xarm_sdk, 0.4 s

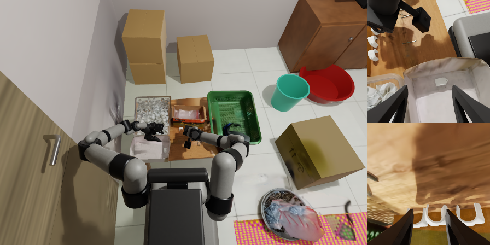R 489 -95 22, 47 -17 -87, 35 94 0, 37. L 393 113 146, -13 -67 -73, -98 21 -1, 52. Camera -177 -12 1292, 50 -1 -86, -2 -100 0
right.set_servo_cartesian([489.5, -94.6, 21.8, 179.8, 29.9, 159.6])
right.set_gripper_position(351)
left.set_servo_cartesian([392.7, 112.5, 145.8, -178.8, -42.8, -102.8])
left.set_gripper_position(487)

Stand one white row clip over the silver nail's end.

right.set_servo_cartesian([488.9, -97.4, 21.5, 180.0, 29.9, 159.6])
right.set_gripper_position(356)
left.set_servo_cartesian([444.3, 111.6, 173.0, -179.3, -28.6, -121.5])
